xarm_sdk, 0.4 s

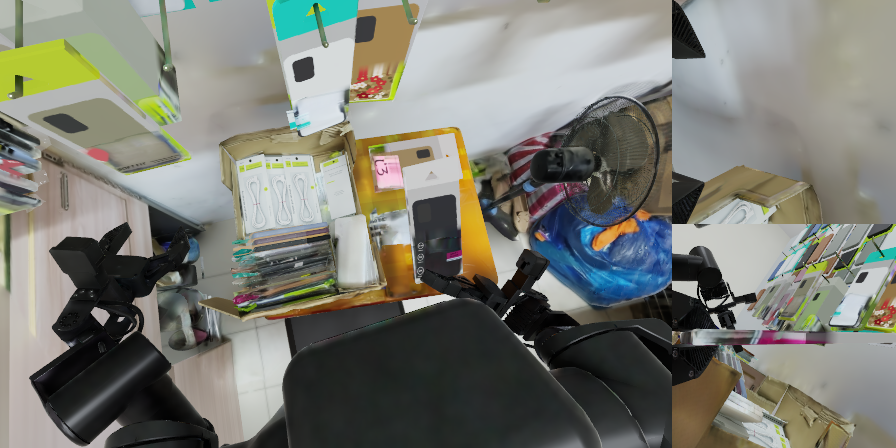R 161 -166 163, 49 84 24, 55 -8 -83, 10. L 373 347 179, 79 -18 -59, -25 -97 -3, 103. Camera 164 23 813, 21 -4 -98, -20 -98 0
right.set_servo_cartesian([161.0, -165.8, 162.7, -73.7, -30.2, -38.7])
right.set_gripper_position(79)
left.set_servo_cartesian([372.6, 346.8, 179.1, -176.6, -53.9, -17.1])
left.set_gripper_position(850)

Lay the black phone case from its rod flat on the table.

right.set_servo_cartesian([148.4, -172.9, 118.6, -83.0, -14.9, -36.4])
right.set_gripper_position(0)
